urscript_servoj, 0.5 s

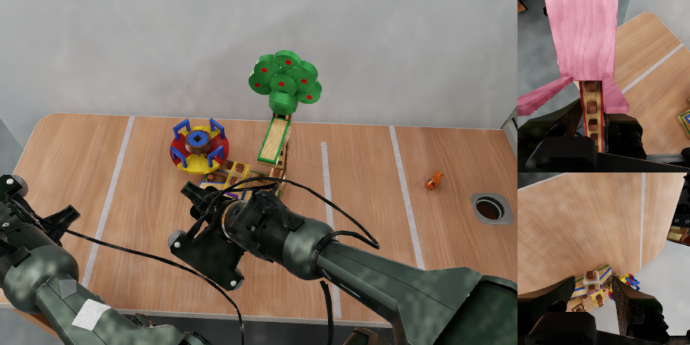R joints 47 72 -36 -18 25 -91, 221 55 107, 47 32 -82, 32 80 50, 57. L joints 53 52 -35 -1 51 1, 120 322 145, 28 38 -88, 81 -59 0, 31. Camera -112 -31 712, 58 3 -81, 6 -100 0
servoj([0.8173, 1.2653, -0.6242, -0.3170, 0.4318, -1.5923]) # right
rq_move(109) # right
servoj([0.9328, 0.9078, -0.6153, -0.0100, 0.8865, 0.0090]) # left
rq_move(175) # left

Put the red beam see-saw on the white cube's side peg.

servoj([0.7937, 1.3115, -0.6400, -0.4555, 0.4502, -1.6212]) # right
rq_move(107) # right
rq_move(255) # left
